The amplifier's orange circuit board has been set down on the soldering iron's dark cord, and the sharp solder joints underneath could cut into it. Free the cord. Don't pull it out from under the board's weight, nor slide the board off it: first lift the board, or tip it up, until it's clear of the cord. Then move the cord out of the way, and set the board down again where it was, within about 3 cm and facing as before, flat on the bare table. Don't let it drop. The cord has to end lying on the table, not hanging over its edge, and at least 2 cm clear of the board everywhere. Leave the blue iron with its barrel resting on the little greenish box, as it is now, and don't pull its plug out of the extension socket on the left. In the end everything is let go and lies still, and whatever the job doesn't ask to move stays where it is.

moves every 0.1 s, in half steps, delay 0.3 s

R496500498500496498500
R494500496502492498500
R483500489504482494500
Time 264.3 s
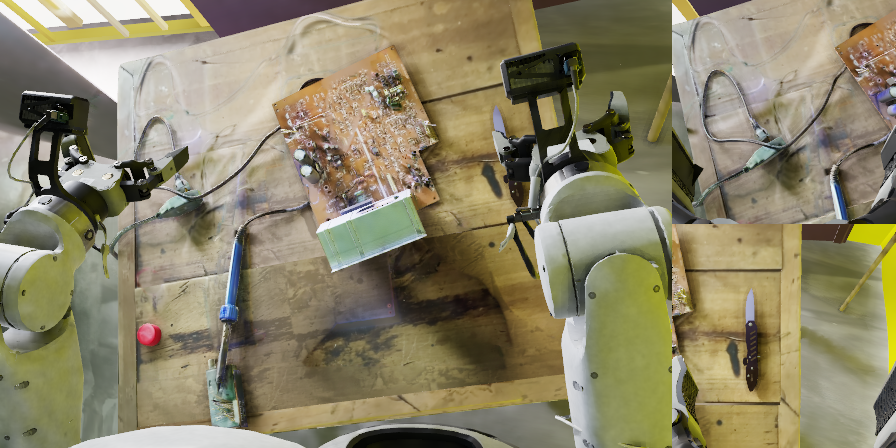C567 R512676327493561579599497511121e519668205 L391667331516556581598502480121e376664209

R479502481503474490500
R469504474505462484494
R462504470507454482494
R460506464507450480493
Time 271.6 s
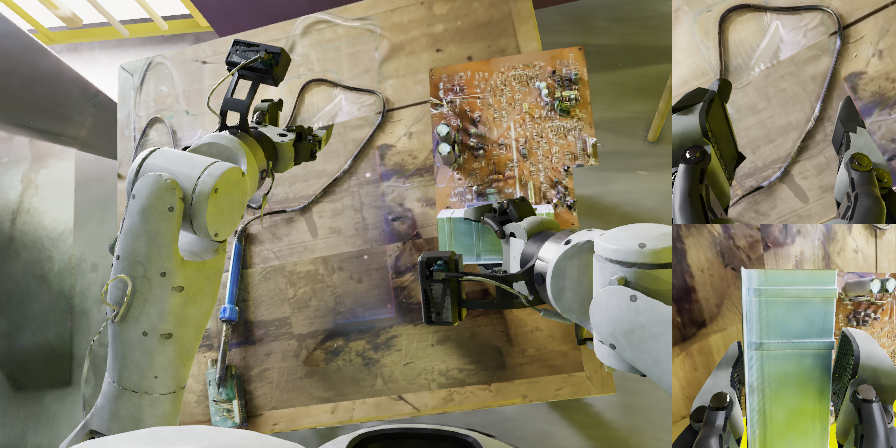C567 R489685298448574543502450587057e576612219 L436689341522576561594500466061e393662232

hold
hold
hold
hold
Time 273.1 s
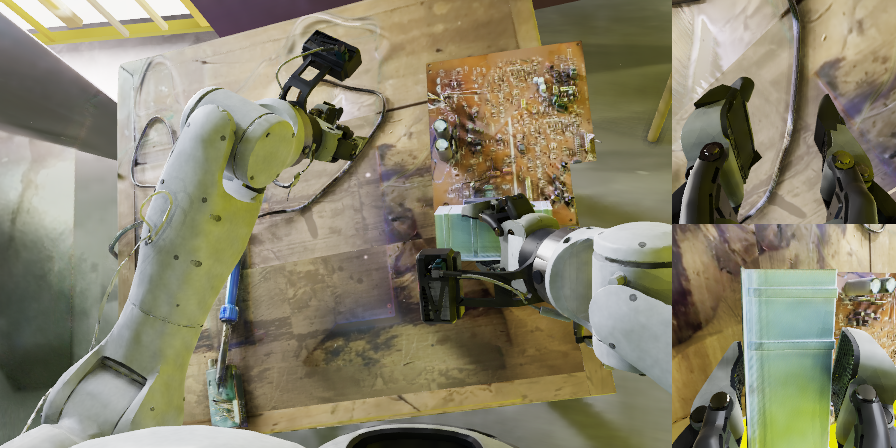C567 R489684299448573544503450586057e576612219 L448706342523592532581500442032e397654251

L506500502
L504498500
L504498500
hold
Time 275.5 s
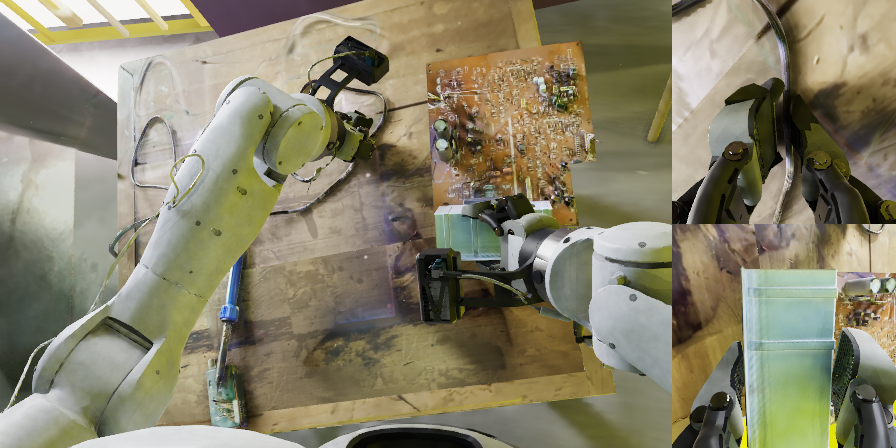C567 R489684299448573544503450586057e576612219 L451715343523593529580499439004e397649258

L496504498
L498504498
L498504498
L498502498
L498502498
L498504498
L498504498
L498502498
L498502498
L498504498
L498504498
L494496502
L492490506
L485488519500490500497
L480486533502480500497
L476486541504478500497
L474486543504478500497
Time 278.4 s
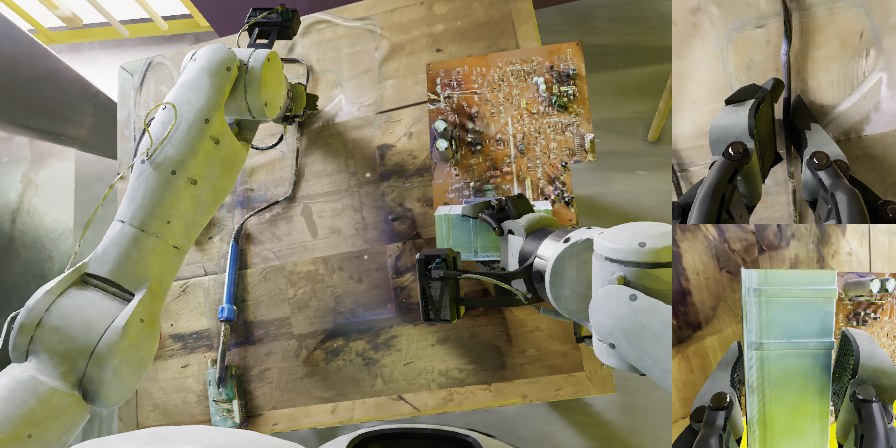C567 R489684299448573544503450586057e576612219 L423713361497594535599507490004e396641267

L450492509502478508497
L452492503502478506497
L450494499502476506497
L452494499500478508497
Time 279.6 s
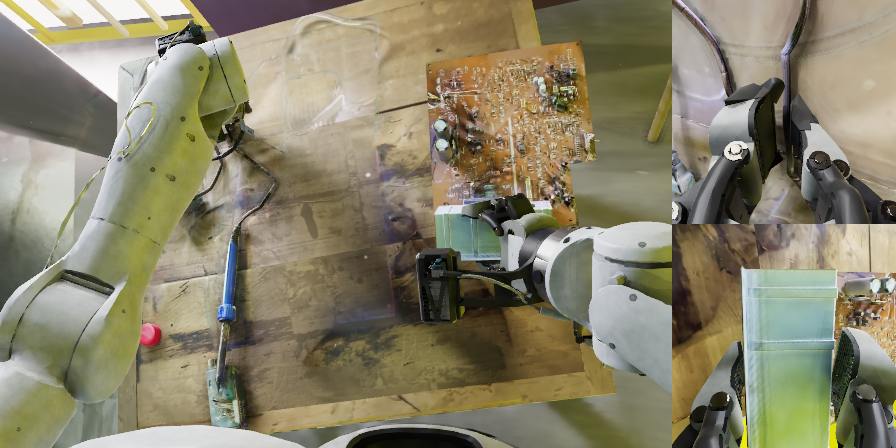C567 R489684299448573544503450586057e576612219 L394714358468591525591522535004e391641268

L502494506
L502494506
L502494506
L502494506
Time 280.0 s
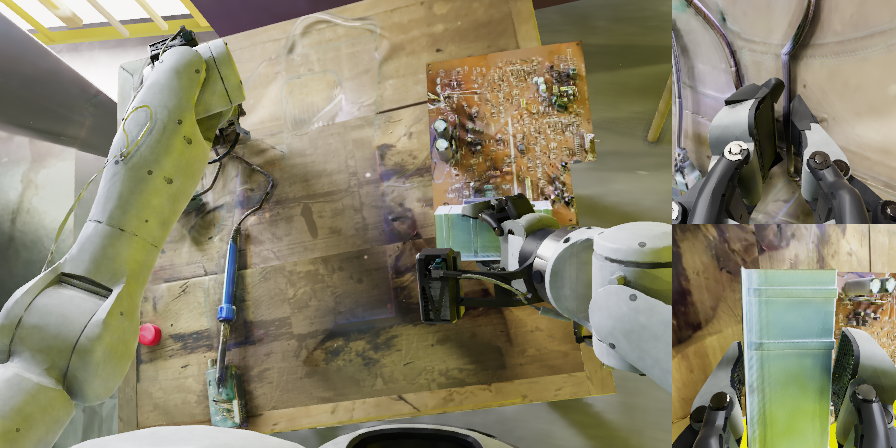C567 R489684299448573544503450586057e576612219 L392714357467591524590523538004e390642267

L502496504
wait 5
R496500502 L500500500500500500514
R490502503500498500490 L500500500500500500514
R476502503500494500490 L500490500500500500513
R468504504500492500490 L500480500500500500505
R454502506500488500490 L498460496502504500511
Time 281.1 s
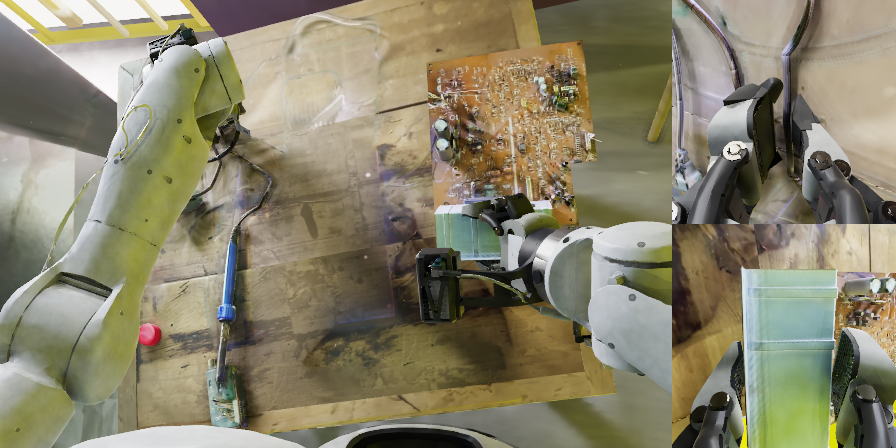C567 R489684299448573544502450586057e576613219 L392714357467591525590523538010e390642267

R444504507500484500490 L494446492506506500510
R428506510500482502490 L489434489520520497528
R420508510500480502490 L487428481532532492523e437572409
R414506511500478502490 L484426469538534490536e432568393
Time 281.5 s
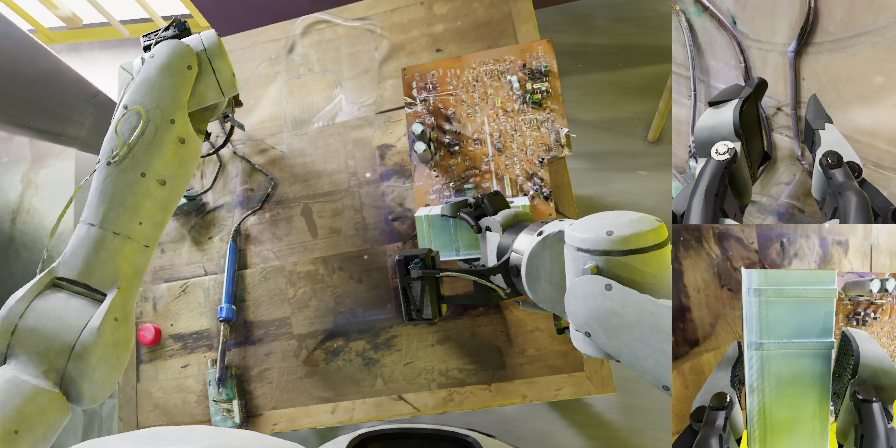C567 R482685300446574540496450586057e574619223 L393707357468591526590521537024e387644265

R414504511498478502490 L484426465538532490525
R424504510498482502490 L482424467538534492536
R432504510500484502490 L484428469536532492524
R446504507500486500490 L485442473528526493526
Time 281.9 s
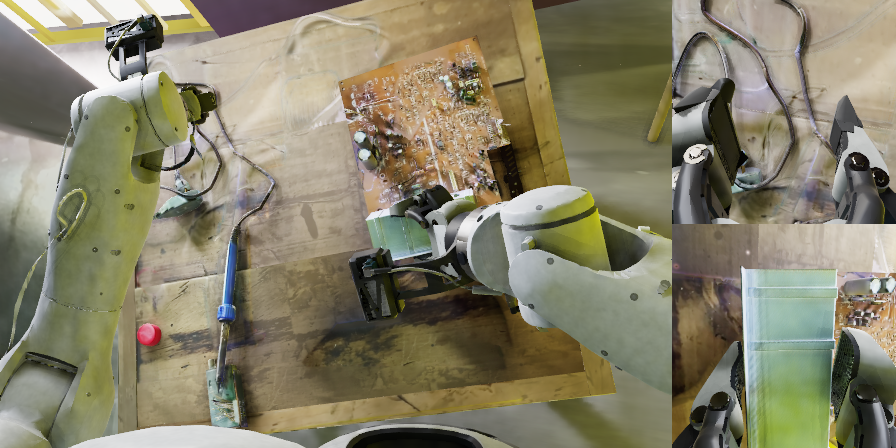C567 R468687302441574532484450585057e567629233 L391691354481583553598509520064e375655250

R454502502500488500490 L487454477522520495515
R468502502500492500490 L489472485514512497512
R480502499 L491486488508508498505
R490502499 L496496494
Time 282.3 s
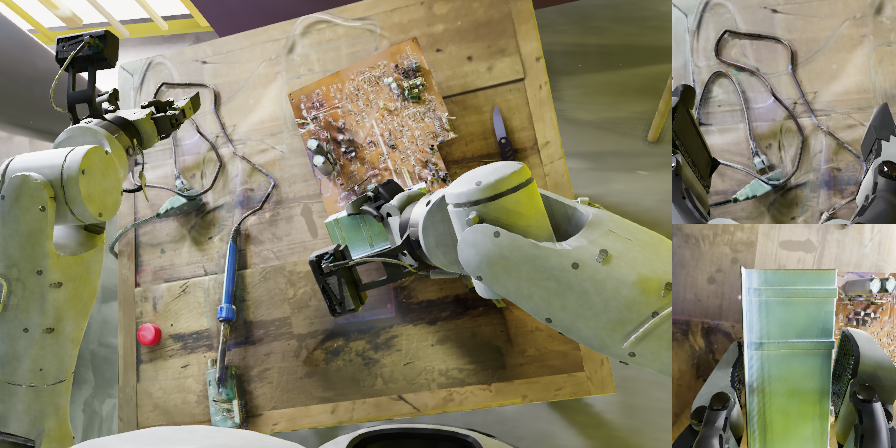C567 R456688304438574526475450583057e560635241 L389676349500568573600501500101e364659234

R496502496 L496502496
R498502496 L500504498
R498502496
R498502496
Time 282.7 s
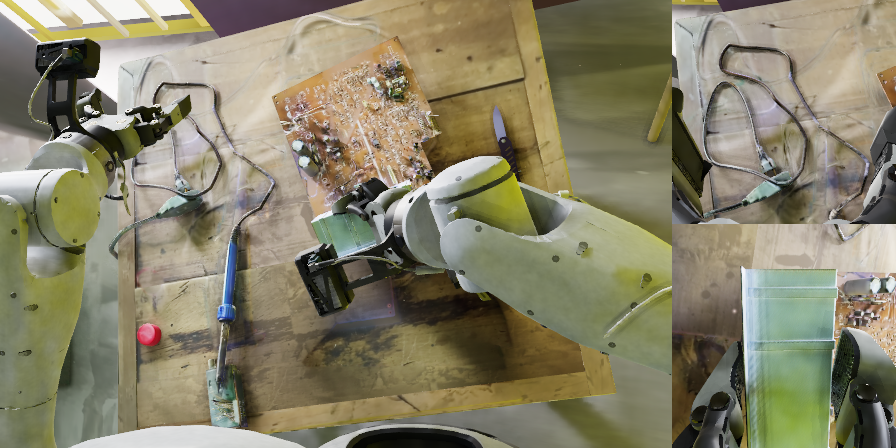C567 R453687305437574525473449582057e557637243 L388673348504564577600500495109e360659229

R498502496
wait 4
R500514500
R500526500
R500528498
R498516496
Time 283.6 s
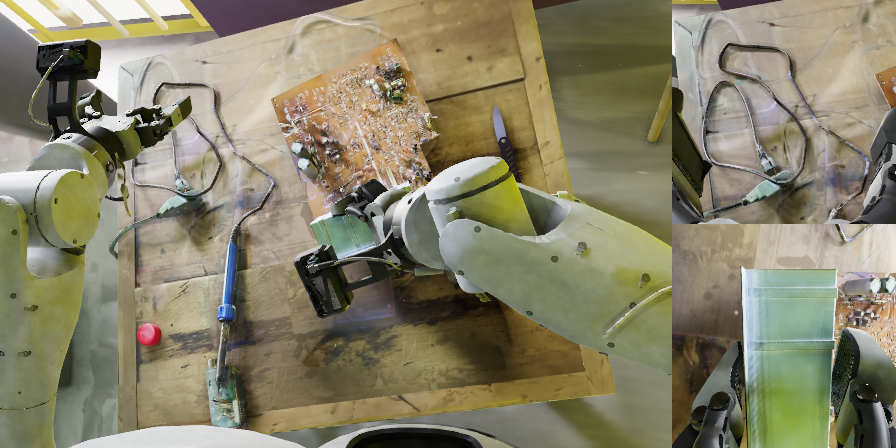C567 R453688304437574524473450582057e557637243 L388673348504564577600500494109e360659229

R498512498
R498514500e502492508
R500518498e502490508
R502516500
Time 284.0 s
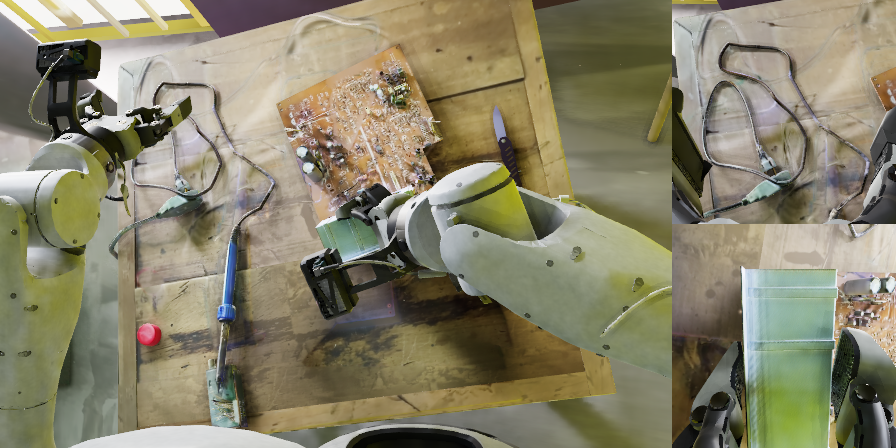C567 R453692305437574524473450582057e557638243 L388673348504564577600500494109e360659229

R502514504
R500512502
R498506498
hold
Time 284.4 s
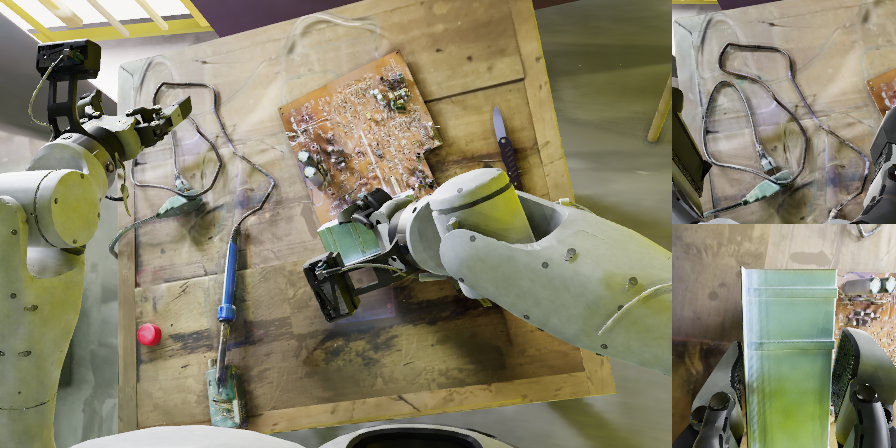C567 R453696305437574524473450582057e557637244 L388673348504564577600500494109e360659229

hold
hold
R498500498500500502528
R500500498500500502528
R502502498498500500523
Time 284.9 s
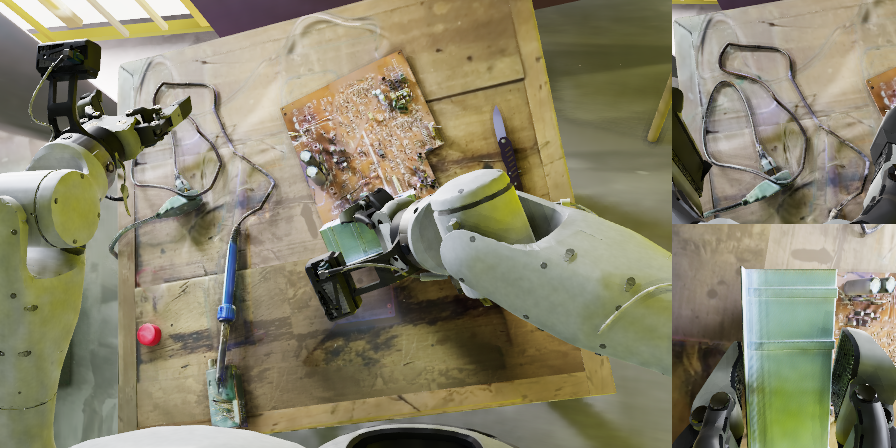C567 R453696305437574524473450582057e556637244 L388673348504564577600500494109e360659229

R506506500498500498506
R504506502
R502502500
hold
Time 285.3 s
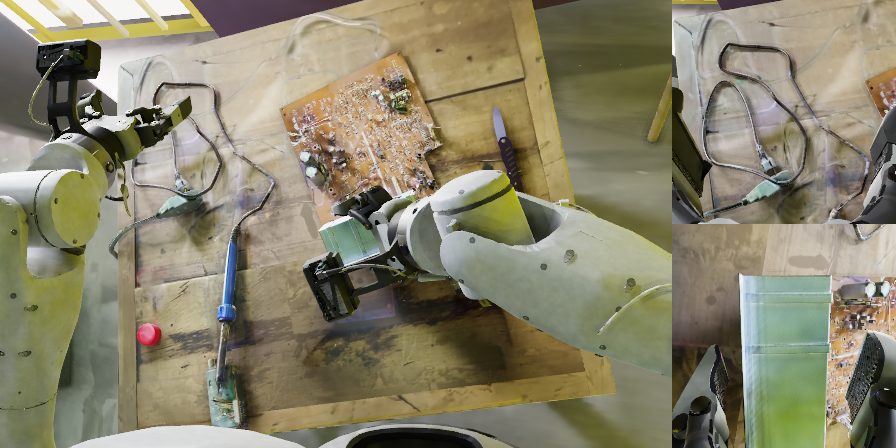C567 R452696304436573524473450582083e556637244 L388673348504564577600500494109e360659229

R518482493
R535462486
R550446491502500498505
R554438493502500498505
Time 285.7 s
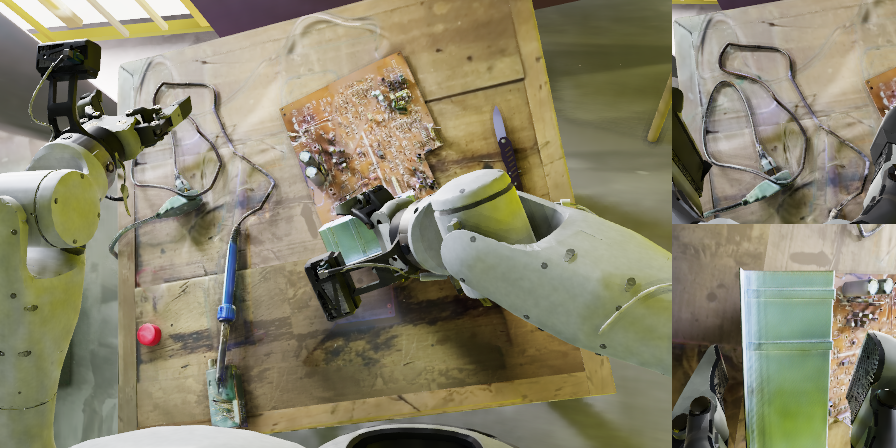C567 R453695303436573523473450582084e558636243 L388673348504564577600500494109e360659229

R560426497502502500514
R568418500502502500512
R544448504502500498508
R518482507
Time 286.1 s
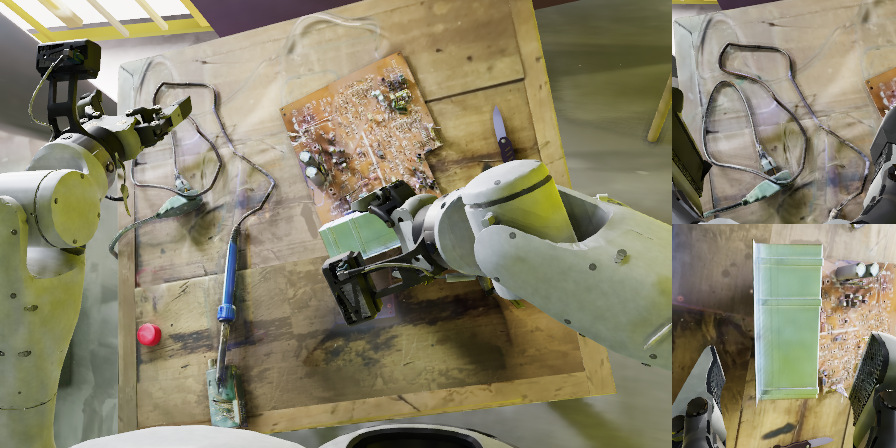C567 R461685301436573523473450582090e564630239 L388673348504564577600500494109e360659229

hold
hold
hold
hold
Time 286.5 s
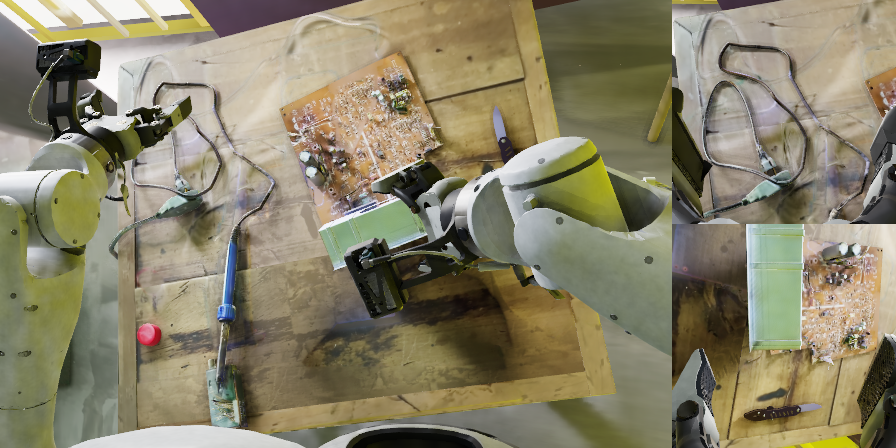C567 R468676302437574524473450582100e569623235 L388673348504564577600500494109e360659229

hold
hold
hold
hold
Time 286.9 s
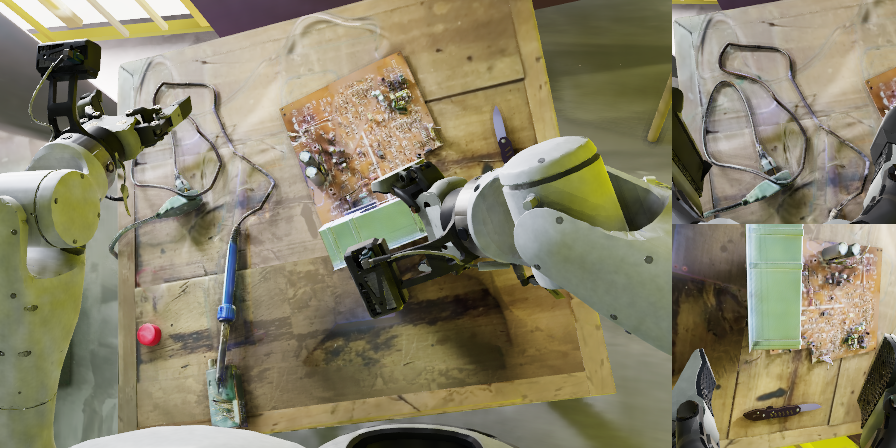C567 R468676302437574524472450582100e569623235 L388673348504564577600500494109e360659229

hold
hold
hold
hold
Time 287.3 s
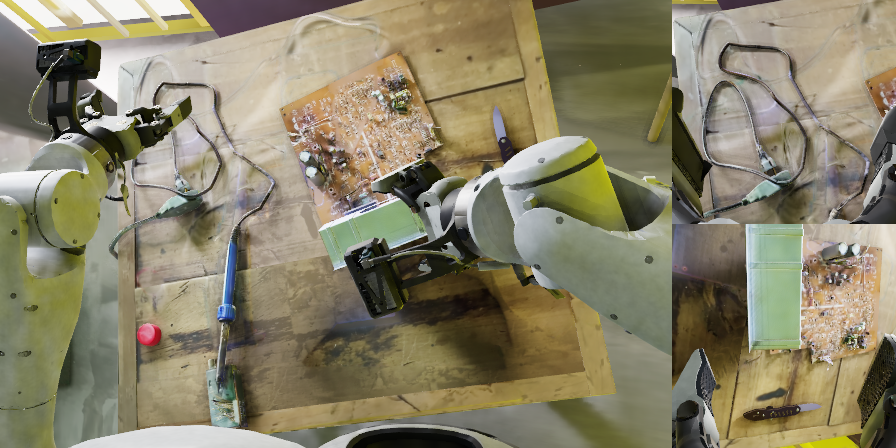C567 R468676302437574524472450582100e569623235 L388673348504564577600500494109e360659229

hold
hold
hold
hold
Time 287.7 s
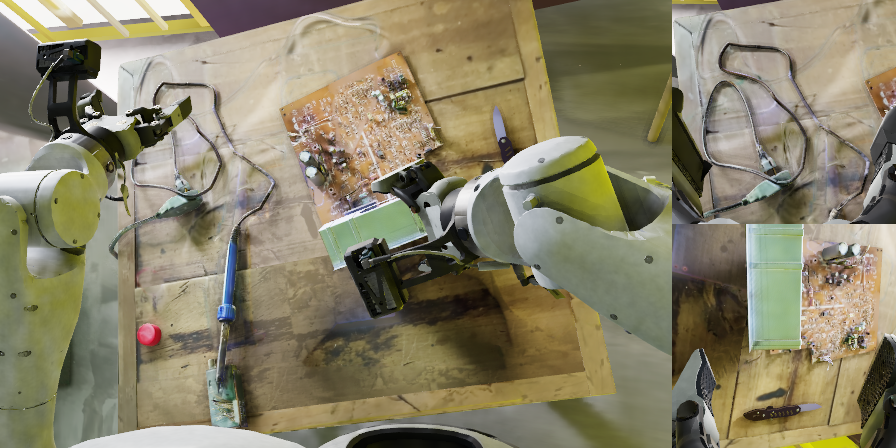C567 R468676302437574524472450582100e569623235 L388673348504564577600500494109e360659229

done
